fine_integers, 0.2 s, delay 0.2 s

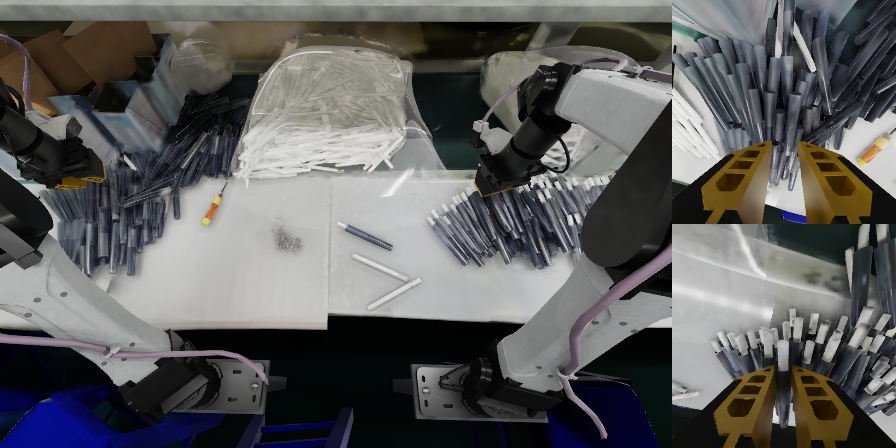R 366 -302 81, 5 1 -100, 28 -96 1, 13. L 351 506 115, 17 6 -98, 37 -93 1, 25. Camera 11 2 573, 48 2 -88, 2 -100 -1
36594,-30216,8111,-31059,-4473,-833,1311,35133,50610,11477,-30481,-5828,-2862,2470

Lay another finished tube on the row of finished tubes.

36652,-30698,8211,-31072,-3838,-1088,0,35151,50622,11478,-30475,-5833,-2874,2400
